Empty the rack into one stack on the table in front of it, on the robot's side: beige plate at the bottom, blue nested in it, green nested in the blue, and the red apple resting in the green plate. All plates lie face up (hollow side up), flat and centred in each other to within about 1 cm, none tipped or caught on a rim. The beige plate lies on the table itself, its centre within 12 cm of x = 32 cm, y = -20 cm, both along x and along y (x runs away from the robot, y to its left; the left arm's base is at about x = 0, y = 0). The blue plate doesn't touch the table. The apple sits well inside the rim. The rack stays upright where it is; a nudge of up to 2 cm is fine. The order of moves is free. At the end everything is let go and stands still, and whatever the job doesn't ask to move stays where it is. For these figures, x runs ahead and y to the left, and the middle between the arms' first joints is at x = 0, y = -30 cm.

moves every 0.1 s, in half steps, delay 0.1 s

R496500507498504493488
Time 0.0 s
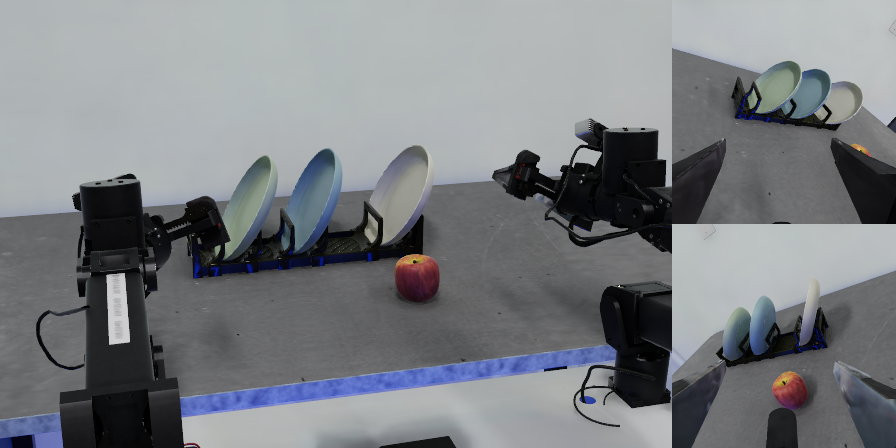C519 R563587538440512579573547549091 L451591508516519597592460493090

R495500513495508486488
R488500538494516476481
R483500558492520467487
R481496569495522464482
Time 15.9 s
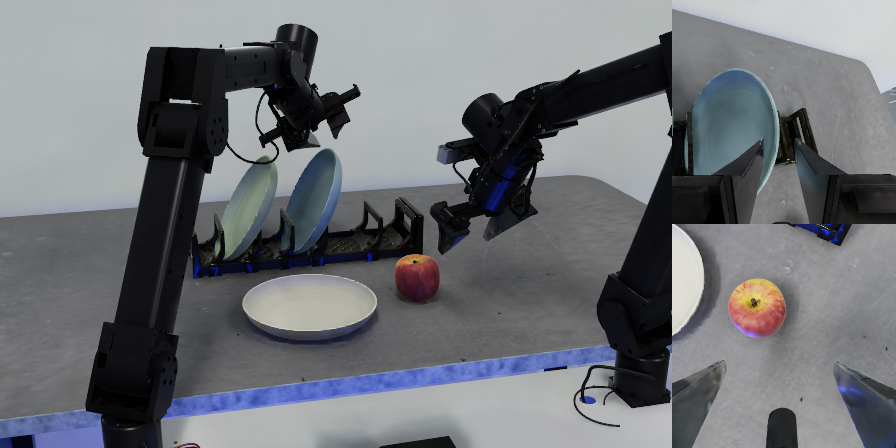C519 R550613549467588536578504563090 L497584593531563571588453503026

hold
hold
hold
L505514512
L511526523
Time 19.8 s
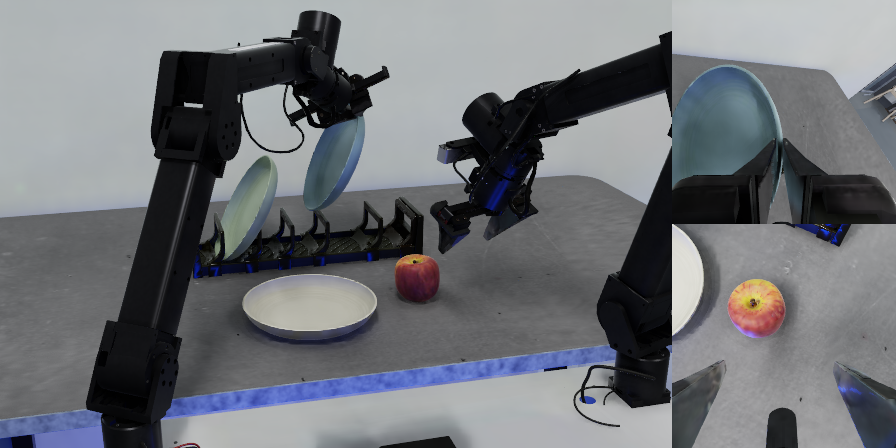C519 R550613549468588536578503563090 L509573595541550576587454484005

L515514442505516520495
L519522431506520526495
L513520448505516522495
L506524450507516522495
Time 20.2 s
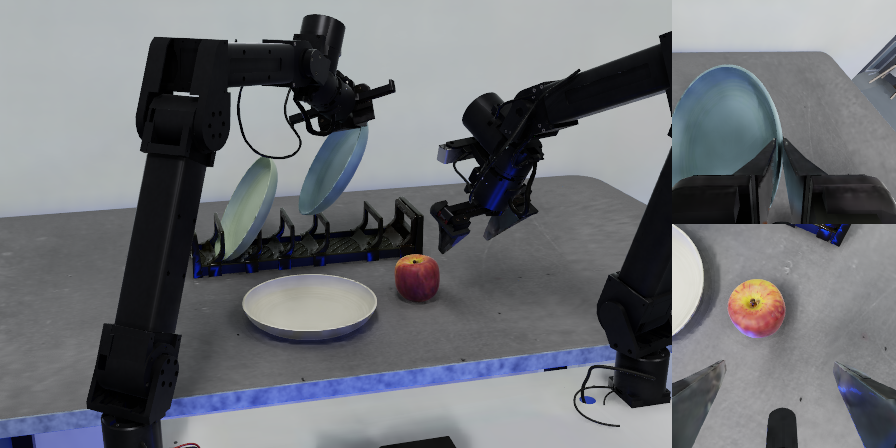C519 R550613549468588536578503563090 L512575584542554573590466474005

L506532442506520524495
L504528451505516522495
L506526450507518520495
L502532443507518522495
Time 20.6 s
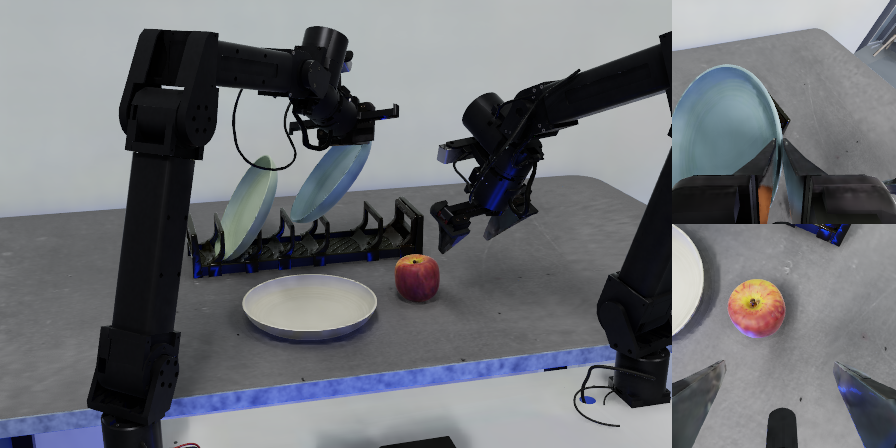C519 R550613549468588536578503563090 L512580574542557571591479463005

L501530449505516522495
L501532449505518522495
L498536442507518522495
L499534446507516522495
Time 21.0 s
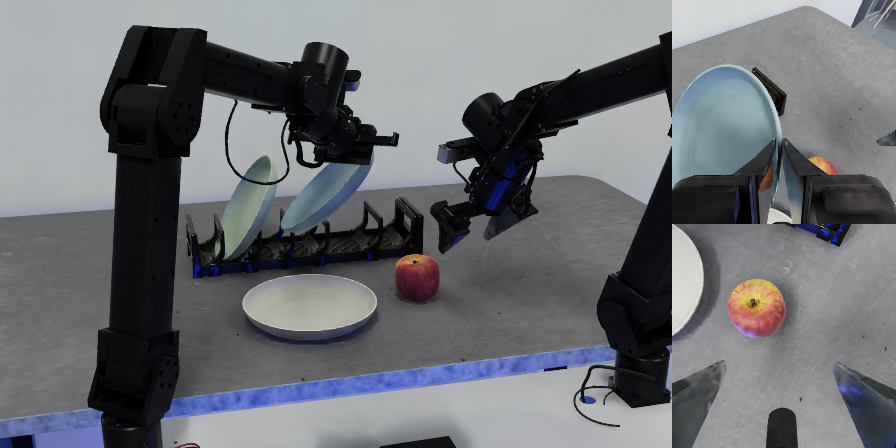C519 R550613549468588536578503563090 L511586564541561568588493453005

L499534446507518522495
L494538441507518522495
L493536445505516522495
L493536445505518522495
